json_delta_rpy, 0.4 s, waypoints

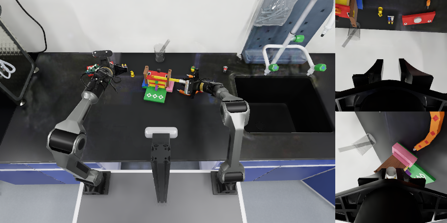R 531 -134 109, 59 66 -47, -70 14 -70, 18. L 468 230 300, 81 4 -59, -7 100 -2, 29. Camera -199 -12 1038, 50 -2 -87, -1 -100 2

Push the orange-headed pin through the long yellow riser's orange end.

{"right": {"position": {"x": 4.9, "y": 13.4, "z": 0.1}, "rotation": {"roll": 0.1, "pitch": -0.5, "yaw": 0.2}, "grip": 0.00}, "left": {"position": {"x": 0.1, "y": -0.1, "z": 0.0}, "rotation": {"roll": 0.0, "pitch": 0.0, "yaw": -0.1}}}
